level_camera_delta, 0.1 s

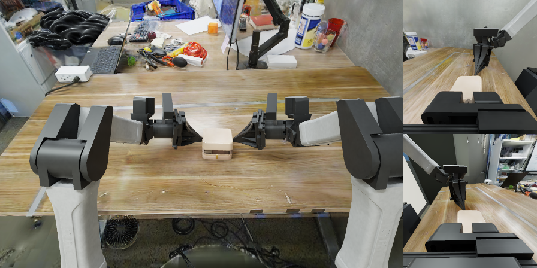R 94 555 507, -95 19 23, 24 4 97, 0. L -24 558 515, 97 19 15, 17 -5 -98, 0. Camera 620, -2 72 70, 100 3 0

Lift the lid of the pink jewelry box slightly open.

R500495502502499500500 L500494502502501500500
